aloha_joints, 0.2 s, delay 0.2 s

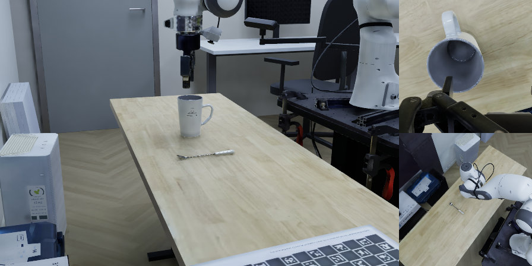R joints -12 26 -1 -112 -5 138 18, 597 -147 178, -3 -5 -100, 46 89 -6, 88. Camera 1087 1243 466, -34 -89 -29, -94 35 0
[-0.208, 0.462, -0.020, -1.957, -0.084, 2.415, 0.310, 1.00]

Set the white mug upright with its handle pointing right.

[-0.218, 0.494, -0.020, -1.968, -0.087, 2.458, 0.306, 0.54]
